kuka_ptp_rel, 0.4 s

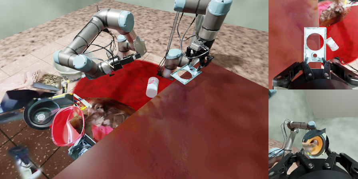R joints 99 -48 60 23 -36 -59, 419 173 414, -60 73 33, 77 43 47, 85. L joints 101 -114 104 -80 -90 -149, 281 442 353, 0 0 -100, -33 -94 0, 58. Camera 957 468 822, -56 -35 -75, -53 85 0

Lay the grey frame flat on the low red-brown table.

R: PTP_REL {A1 -0.07, A2 -0.13, A3 0.16, A4 -0.36, A5 0.05, A6 0.12}
R: GRIP(44.9)
L: PTP_REL {A1 1.40, A2 0.57, A3 4.80, A4 -5.24, A5 -0.01, A6 0.82}
L: GRIP(18.7)
